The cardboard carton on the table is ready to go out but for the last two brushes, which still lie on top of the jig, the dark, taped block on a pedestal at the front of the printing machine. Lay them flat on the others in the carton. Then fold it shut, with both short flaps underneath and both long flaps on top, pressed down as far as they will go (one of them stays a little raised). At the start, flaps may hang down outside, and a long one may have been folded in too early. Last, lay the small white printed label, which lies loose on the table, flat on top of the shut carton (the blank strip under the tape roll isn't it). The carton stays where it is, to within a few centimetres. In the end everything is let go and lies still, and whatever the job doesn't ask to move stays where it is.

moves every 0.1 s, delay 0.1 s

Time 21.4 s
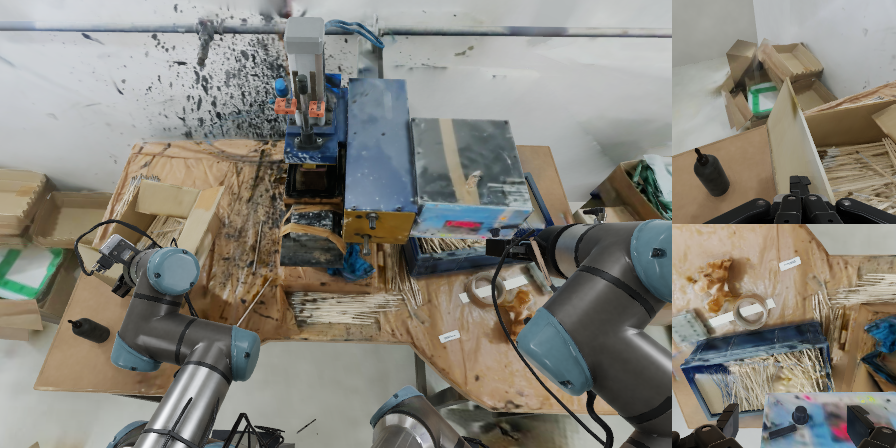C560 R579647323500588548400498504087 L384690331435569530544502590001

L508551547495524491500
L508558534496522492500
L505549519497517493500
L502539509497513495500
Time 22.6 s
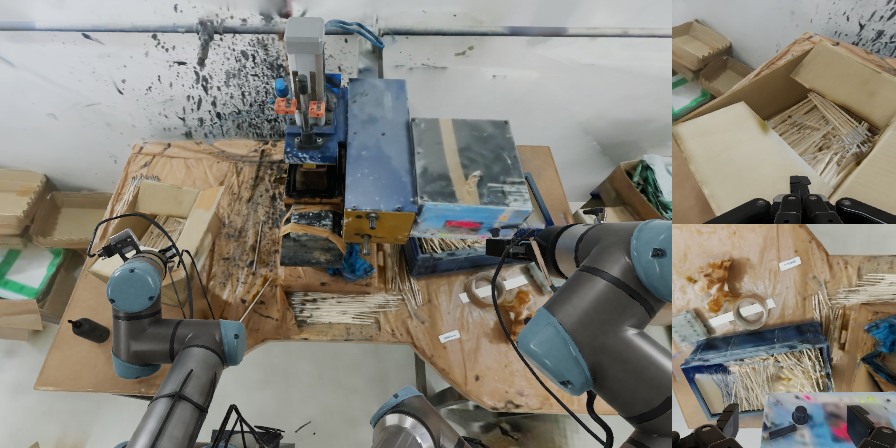C560 R579647323500588548400498504087 L391701341467578554584499554001

L540471447507547502500
L541472447507548502500
L539474448507545502500
L538475450506543502500
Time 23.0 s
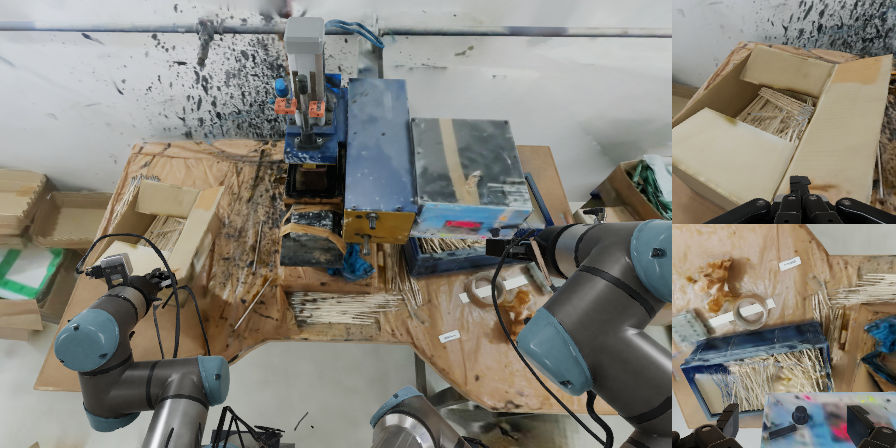C560 R579647323500588548400498504087 L400694329490575566598498518001

L530480461505534502500
L522484471504527502500
L514489482503517501500
L508492490503510501500
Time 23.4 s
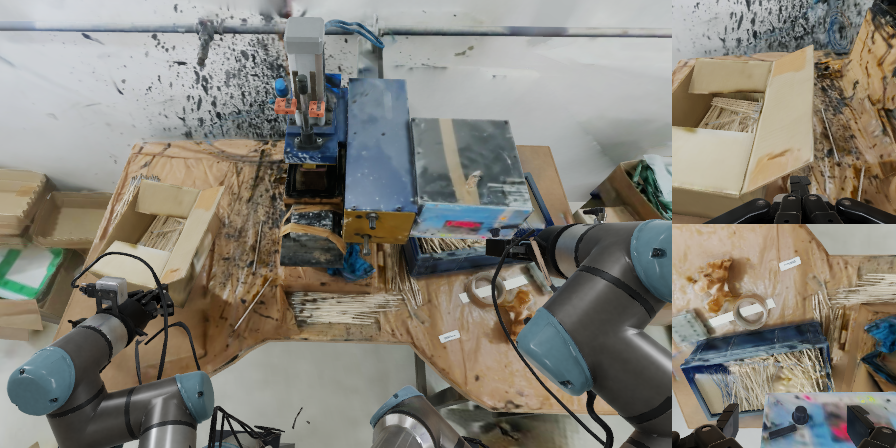C560 R579647323500588548400498504087 L408689319509572569599499487001

L504495495502505500500
L502497498
L500498499
hold
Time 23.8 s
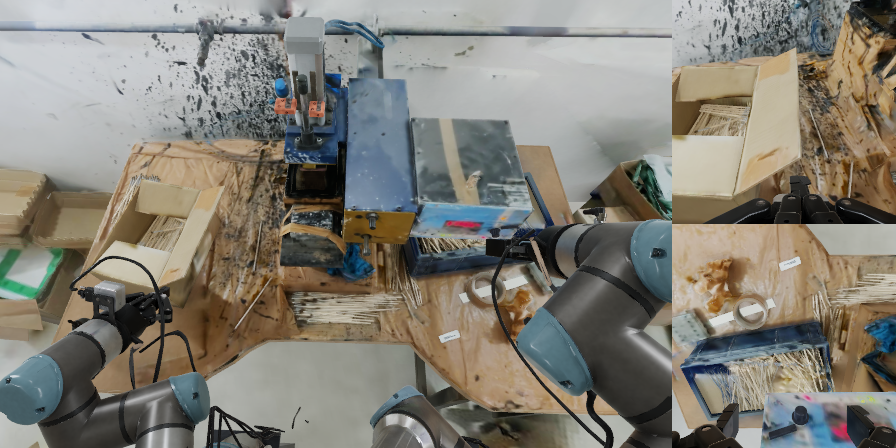C560 R579647323500588548400498504087 L409688317513571569598500481001

hold
hold
hold
hold
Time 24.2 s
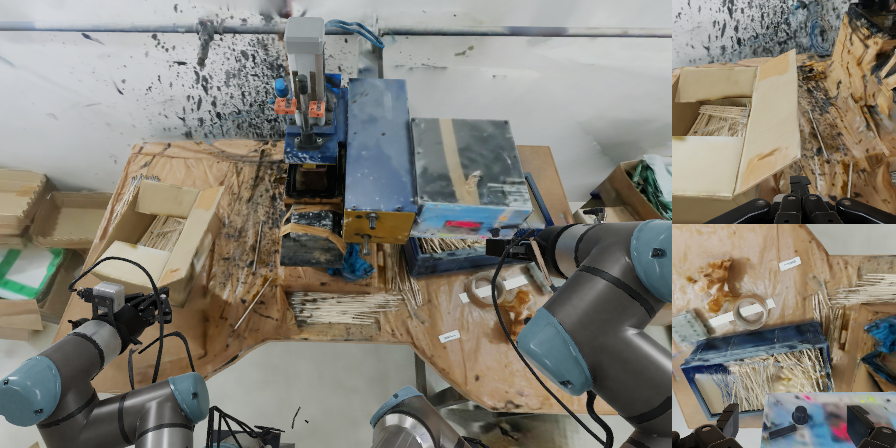C560 R579647323500588548400498504087 L409688317514571569598500481001

R500519497497507502495 L501520503
R499538493495514503495 L502541506
R498565489491524506487 L502558508
R498585485489532508487 L503568509
R497599482486538509481 L504565512
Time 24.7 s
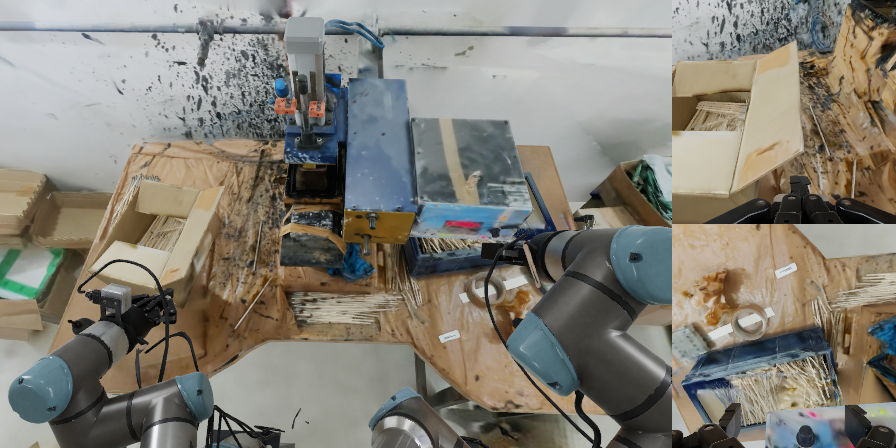C560 R579655322502590544401495514083 L409695318514570570598500481001

R497608480485542510483 L505559515
R496613479484544511479 L506538521
R496615479483545511483 L507519526
R496616479483546511479 L505499525
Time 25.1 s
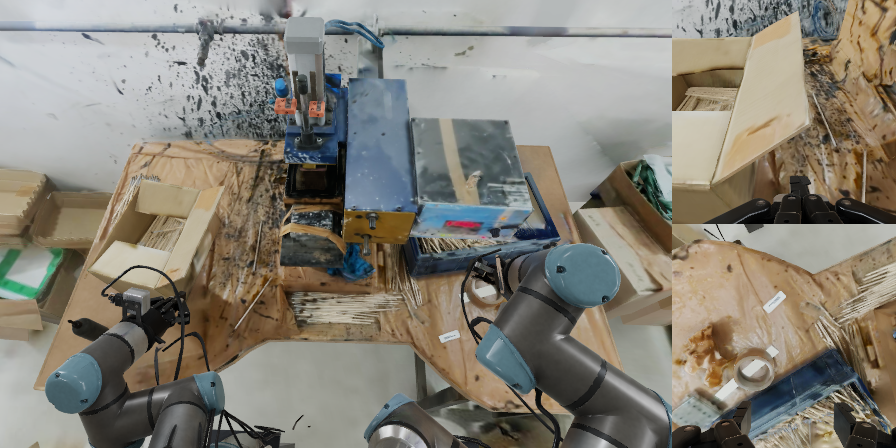C560 R578679318507595532412491547067 L410708322514570570598500481001

R496617478483546511484 L504485522
R495616478483546511480 L496468516
R495616478483545511484 L488457509
R495606479485541510483 L474449510
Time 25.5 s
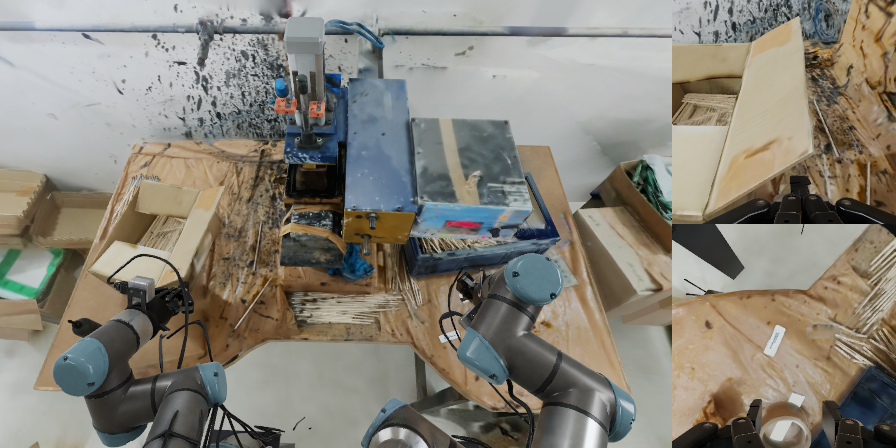C560 R577707313506599515438492578051 L411706328514571569598500481001

R495597481486536509487 L462444512
R496570485490526506490 L452451525
R497546490494517504495 L446460536
R498526494496509502500 L441478543
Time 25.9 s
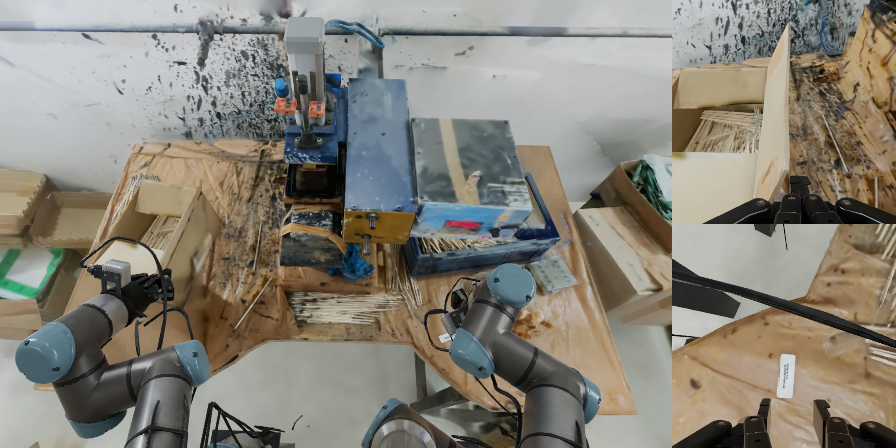C560 R576730309501600502464498593037 L403694331514571570598500481001

R499513497498505501500 L438492546
R499506498 L438514537
R500503499 L439532528
L449545518
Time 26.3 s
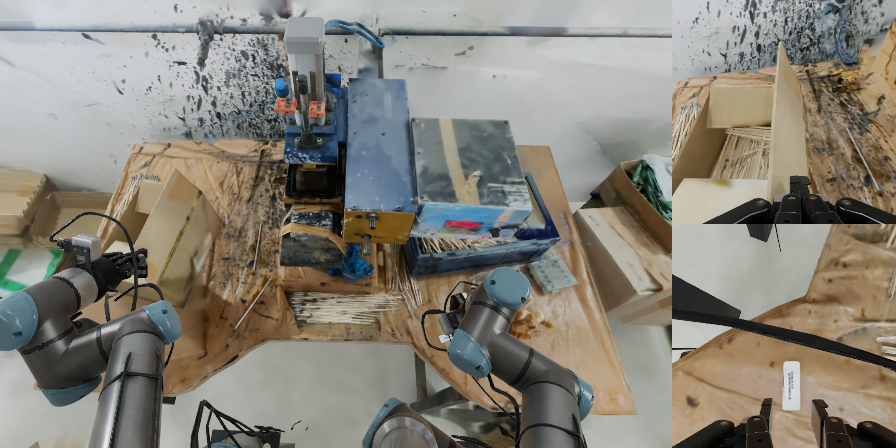C560 R576735308500600500470500595035 L389691341514571569598500481001

L460554511
L474547505
L486538502
L492521500500502500500
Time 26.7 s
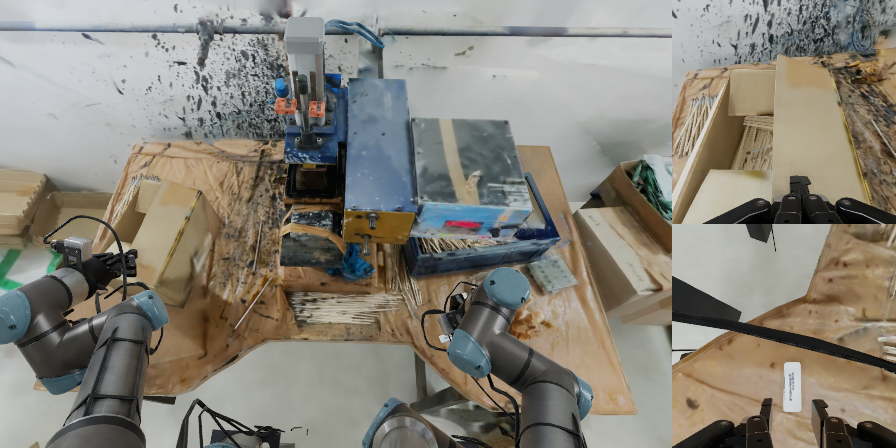C560 R576735308500600500471500596035 L379700345514571570598500481001

L495508498500504500500
L483494497502509499500
L471484495503514498500
L450480493505521497514
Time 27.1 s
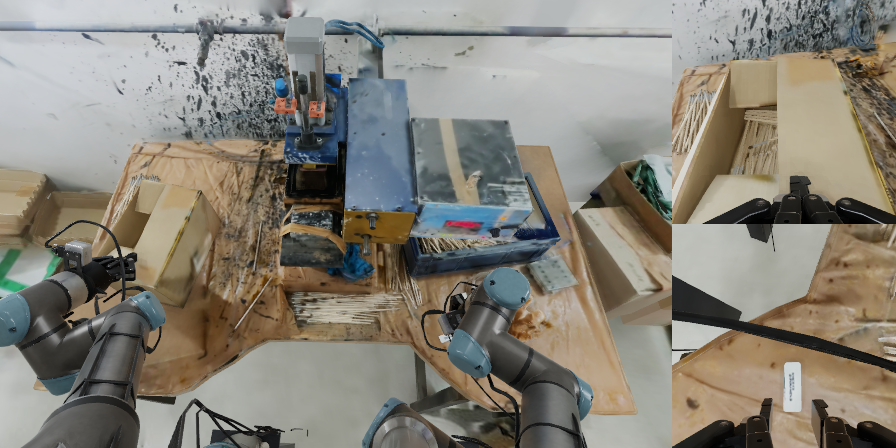C560 R576735308500600500470500595035 L376705345516570569597500477001

L433479491507527496513
L419492489508531496540
L411505487510534495540
L413525487509531495540
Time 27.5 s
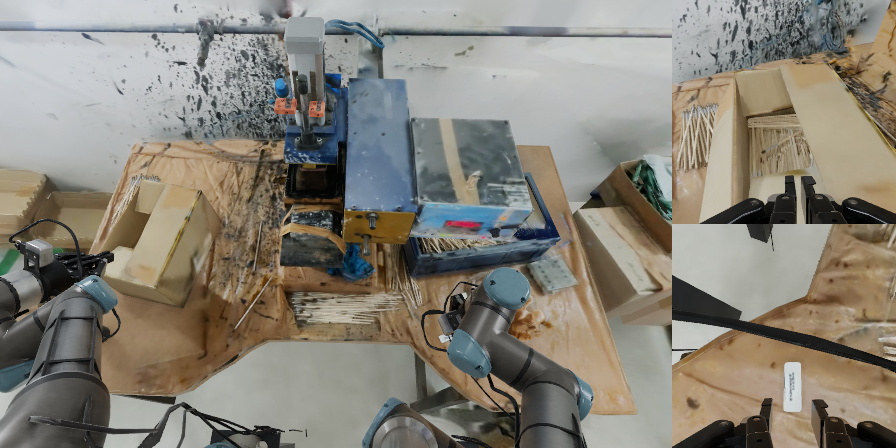C560 R576735308500600500470500595035 L361701343532567567590499457011

L418541488509527495540
L432554489507520496540
L446561491505515497540
L463551494503510498535
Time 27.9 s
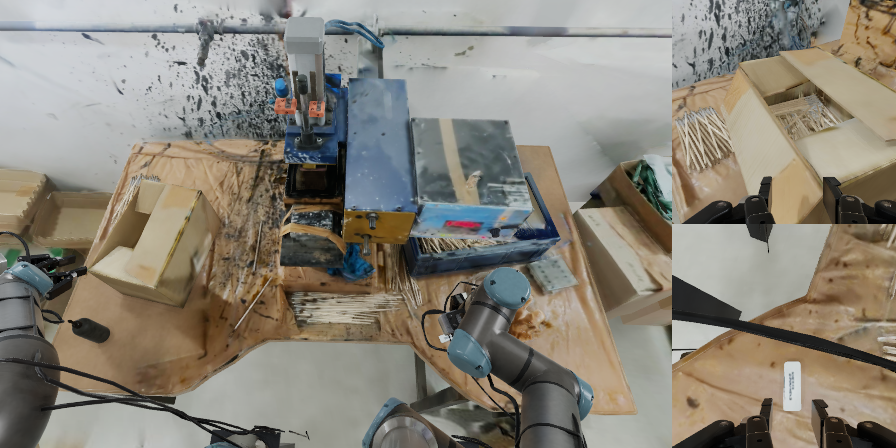C560 R576735308500600500470500595035 L341709341550561561578500437048

L477538496502506499529
L488524498501504499521
L494513499501502499508
L498507499
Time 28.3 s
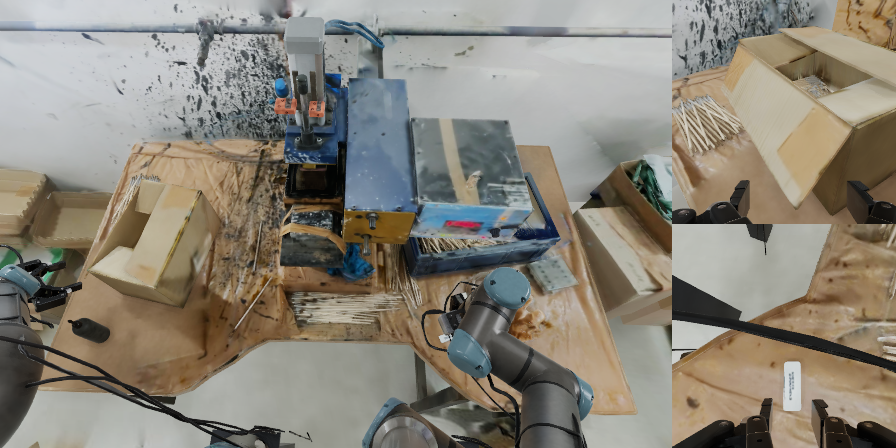C560 R576735308500600500470500595035 L334719340554559559574500432079

L499503500
hold
hold
hold
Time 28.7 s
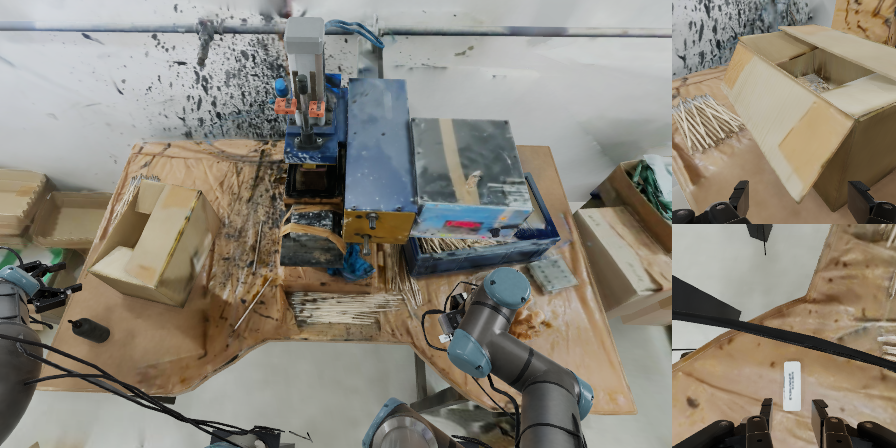C560 R576735308500600500470500595035 L333721340555558559573500432080

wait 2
L502516504
L503531509
L505539515
L507542520
L507529522
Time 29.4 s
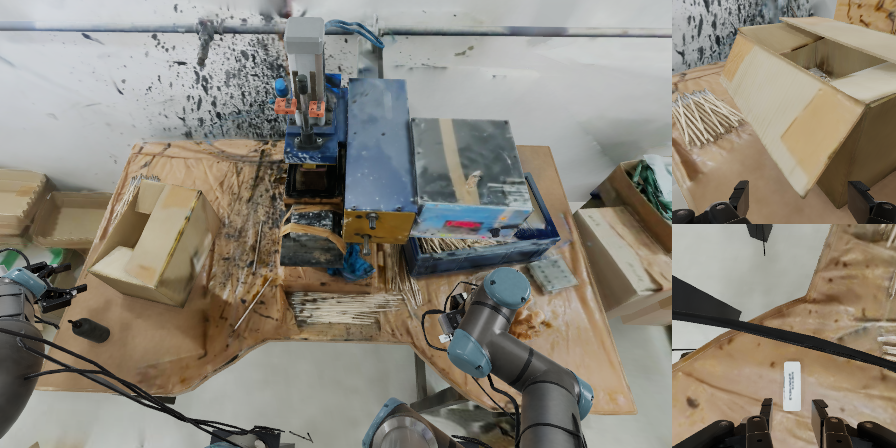C560 R576735308500600500470500595035 L334726341555558559573500432080

L507517523
L507507523
L506502522
L505500521
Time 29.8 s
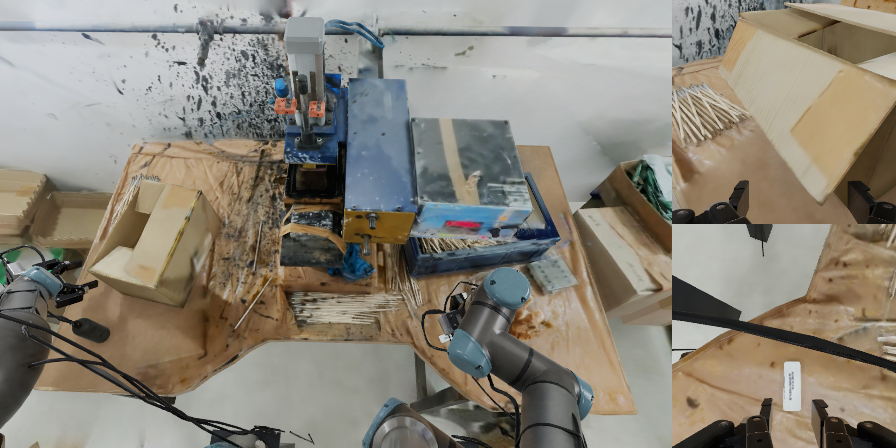C560 R576735308500600500470500595035 L335732347556558559573500432080

L504500519
L502499513
L499498507
L491494505
